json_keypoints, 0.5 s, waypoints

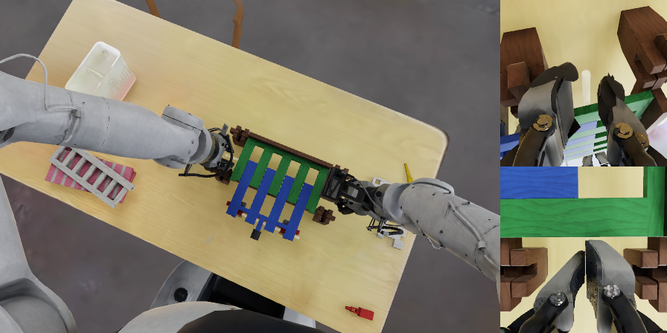R 412 -84 61, 0 64 -76, 100 1 0, 0. L 397 186 78, 24 -24 -94, 97 0 25, 15. Camera 204 42 920, 22 9 -97, 39 -92 0
{"right": {"points": [412.2, -160.9, 153.2, 401.8, -83.6, 61.5, 421.8, -83.5, 61.5]}, "left": {"points": [367.8, 214.9, 190.6, 414.0, 186.4, 82.2, 379.8, 186.3, 73.4]}}

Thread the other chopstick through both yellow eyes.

{"right": {"points": [412.2, -161.1, 153.2, 401.8, -83.7, 61.4, 421.8, -83.6, 61.5]}, "left": {"points": [363.5, 219.5, 207.2, 410.3, 191.3, 98.9, 375.5, 191.1, 89.9]}}
